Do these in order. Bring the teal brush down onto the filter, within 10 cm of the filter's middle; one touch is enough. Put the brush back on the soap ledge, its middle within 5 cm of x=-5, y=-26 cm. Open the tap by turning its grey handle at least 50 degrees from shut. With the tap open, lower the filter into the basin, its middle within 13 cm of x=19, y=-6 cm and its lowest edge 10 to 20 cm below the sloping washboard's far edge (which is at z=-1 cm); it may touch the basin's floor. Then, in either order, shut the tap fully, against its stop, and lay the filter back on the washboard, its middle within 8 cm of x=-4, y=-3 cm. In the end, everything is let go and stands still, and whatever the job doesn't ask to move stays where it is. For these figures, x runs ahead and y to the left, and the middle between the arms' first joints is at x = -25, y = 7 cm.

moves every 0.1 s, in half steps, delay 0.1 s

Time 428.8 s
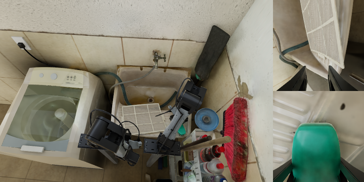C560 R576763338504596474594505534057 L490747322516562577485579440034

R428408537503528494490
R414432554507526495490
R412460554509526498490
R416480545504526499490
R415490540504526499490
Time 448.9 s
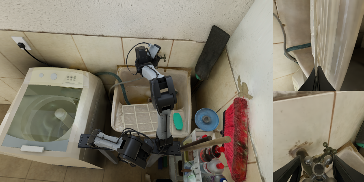C560 R540689433560532573578498437046 L492761328517540590497592460002

R496500501500498502492
R496500501500498502492
R496500501500498502492
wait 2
R495500503500482500490 L504476501495506505499
R493500505500466500490 L509450504487512512499
R491500504500450500490 L518434512483514503499
R489500506500442502490 L534436515480514490499
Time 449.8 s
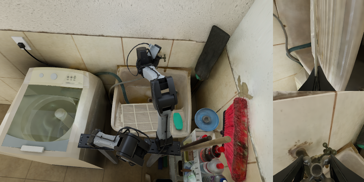C560 R540689433555531577582498442042 L490756329518542589492591459002

R489500506500440502490 L543456519483516484499
R487500506500438502490 L549468522487518483499
R487500504500438502490 L559474522489520484499
R487500504500436502490 L573474521490522478499
R485502503500436502490 L598472519489528475499
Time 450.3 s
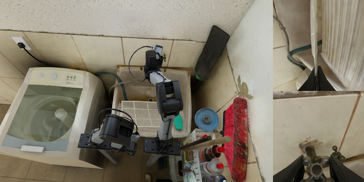C560 R538689433527532591596498472042 L489749336522550584489587452002

R485502503500436502490 L615468518489534475499
R485500501500436502490 L600482530479536484499
R485500501502438502490 L576498539471536494499
R487502502502442502490 L554496557469526492499
R490500500502450502490 L553486563472518486499
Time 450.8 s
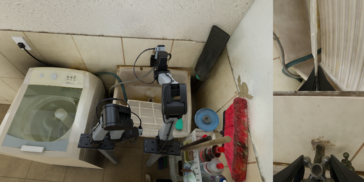C560 R537689434491534594599499510042 L496750345528560575485580441002

R490500500502458502490 L554484557476516485499
R494500501502474502490 L553480551483512484499
R496502501501486504490 L552476545487510483499
R498500502499494504490 L549472540491508482499
L546468538496508481499
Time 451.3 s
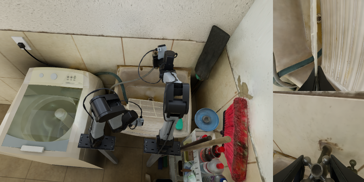C560 R536689433472533590595499530042 L498751356528570566486570430002

L544466533498506481499
L545466531500506480499
L546462534502504480499
L544460535504504478499
L544458535504502478499
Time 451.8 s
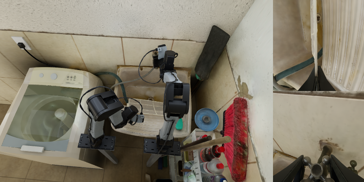C560 R536689433470533590595499532042 L498751359527574562486567427002

L544458537506502479499
L544458533506502479499
L543458529508504479499
L542460523508504479499
L540460522508504479499
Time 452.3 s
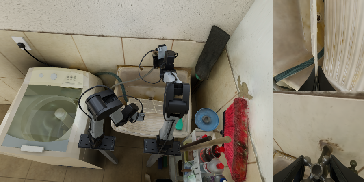C560 R536689433470533590595499532042 L498751362526575561488566426002

L542458523508504479499
L542458523508504479499
L539462522510504482499
L526474515507502485499
L513486509504502491499
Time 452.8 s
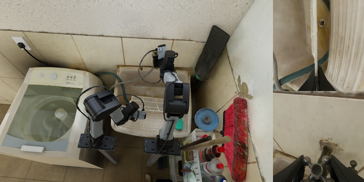C560 R536689433470533590595499532042 L502747364532571562491568427002

L507492505
L504496503
hold
hold
hold
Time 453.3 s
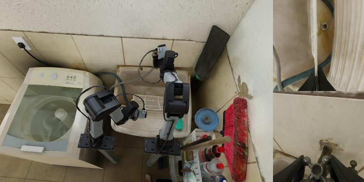C560 R536689433470533590595499532042 L504746365535569563493569428002

hold
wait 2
L501526515487504504499
L504552529473510505499
L503568549464508507499
L498580551460508508499
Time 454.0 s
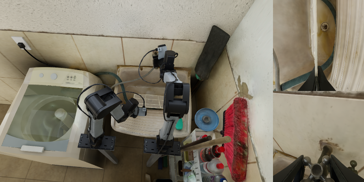C560 R536689433470533590595499532042 L505748370536571560494566425002

L495570526466510510499
L495566524468508508499
L495562524470506508499
L495558534472502507499
L493546517478502506499
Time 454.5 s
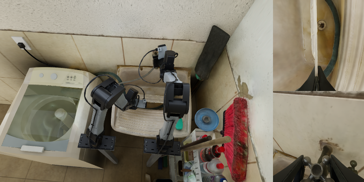C560 R536689433470533590595499532042 L505756383535579550493555417002

L493544507478502506499
L494546499478504506499
L495546505479502504499
L493542507481502504499
L492538500483502505499
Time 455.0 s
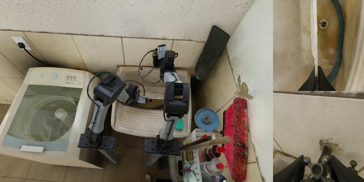C560 R536689433470533590595499532042 L506759391534582546494551414002

L493536495483502505499
L494536491483502505499
L493538493483502503499
L493538495483502503499
L494536491485502503499
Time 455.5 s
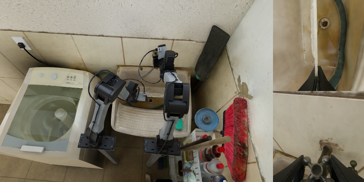C560 R536689433470533590595499532042 L506761394534583545494549413002

L495532485485502505499
L496530481487502504499
L494530478487502504499
L494530478487502504499
L494530478487502504499
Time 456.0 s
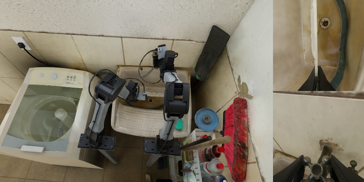C560 R536689433470533590595499532042 L506762395534583544495548413002

L496526481489502504499
L496514487491502502499
L499504494
hold
hold
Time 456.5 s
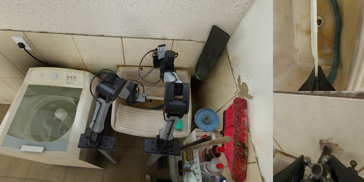C560 R536689433470533590595499532042 L505765393533586539493543410002

hold
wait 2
L501474494517496497499
L503448484532492494499
L498432461538490495499
L506412458542488492499
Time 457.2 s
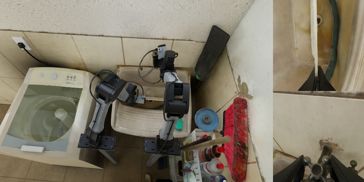C560 R536689433470533590595499532042 L503765388532585541493545411002

L512406472545486490499
R502500502500512502490 L505410473545484488499
R503500505502524502490 L496416467543482490499
R509500504502534502490 L492418456543480490499
R509500504501534504490 L496430479534482490499
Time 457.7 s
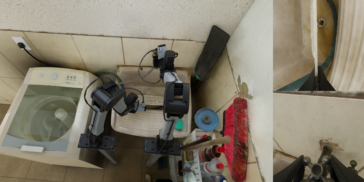C560 R536689433472533590595499531042 L503754374532576556494561421002

R511500504502540502490 L494432476537480487499
R511502504502542502490 L487432471538476485499
R514500503504548503490 L477432449541474488499
R512500502504538503490 L486438467533478486499
R512500502504538501490 L483446472531478486499
